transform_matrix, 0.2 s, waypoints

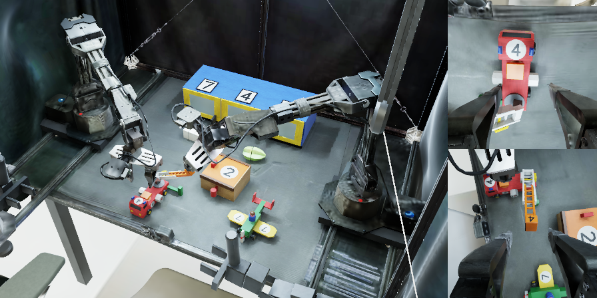R -202 -40 223, 12 57 -81, 98 -19 0, 42. L -221 129 90, -8 -3 -100, -4 100 -3, 57. Camera -963 -468 1076, 67 30 -68, 41 -91 0
right matrix: 0.156 0.981 0.116 -0.202 0.796 -0.194 0.573 -0.040 0.585 0.003 -0.811 0.223; gripper: 0.042
left matrix: -0.996 -0.038 -0.082 -0.221 -0.036 0.999 -0.032 0.129 0.083 -0.029 -0.996 0.090; gripper: 0.057

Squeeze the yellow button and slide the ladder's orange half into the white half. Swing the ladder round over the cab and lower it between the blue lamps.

right matrix: 0.179 0.975 0.130 -0.197 0.793 -0.221 0.568 -0.035 0.583 0.001 -0.813 0.208
left matrix: -0.963 -0.183 -0.197 -0.213 -0.164 0.980 -0.108 0.145 0.213 -0.072 -0.974 0.104; gripper: 0.058
